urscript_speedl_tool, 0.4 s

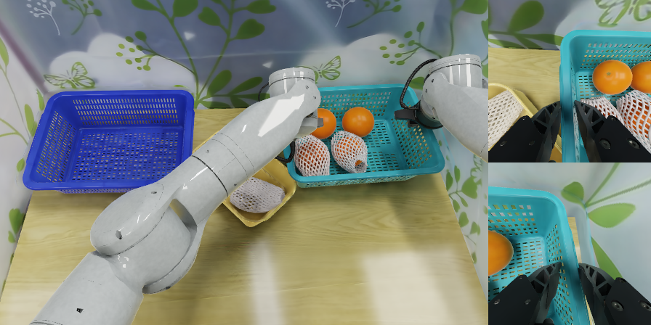R 428 682 503, 26 89 38, 96 -23 -13, 28. L 97 686 478, 6 92 40, 100 -8 3, 17. Camera 772, 0 86 50, 100 0 0

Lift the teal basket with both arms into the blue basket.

speedl(in_tool([0.037, 0.014, -0.111, 0.01, -0.03, 0.03]), a=5) # right
rq_move(255) # right
speedl(in_tool([0.051, -0.008, -0.105, 0.02, -0.03, 0.02]), a=5) # left
rq_move(255) # left
